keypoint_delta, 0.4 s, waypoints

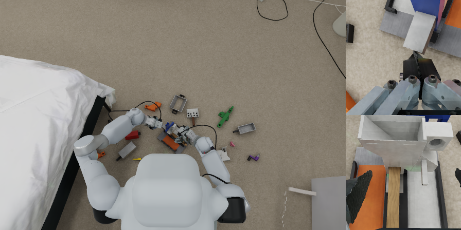R 23 1401 386, -55 69 47, 64 -1 77, 95. L -79 1423 436, 49 87 8, -31 26 -92, 0. Camera 1495, 0 94 34, 100 0 0

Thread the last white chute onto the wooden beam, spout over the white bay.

R539493470498500514522502508 L500500500498501496501499504
